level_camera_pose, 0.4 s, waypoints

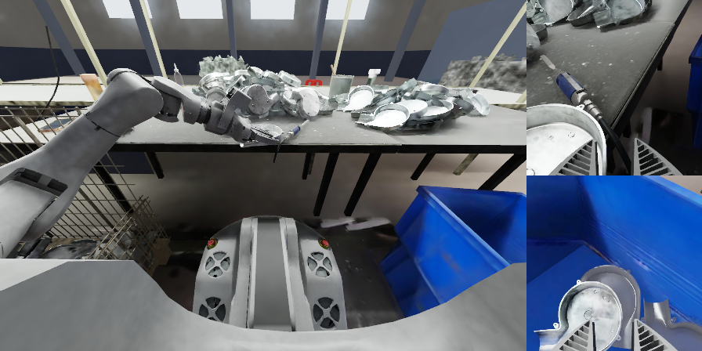R 842 456 204, 49 79 37, 63 -3 -78, 32. L 32 242 556, 77 48 42, 42 11 -90, 31. Base. Camera 277, 0 59 81, 100 -1 0
R710614301549579537563497422032 L508560389577548542542511410031 B500500500

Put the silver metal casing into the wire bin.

L511563391577547542542511410033
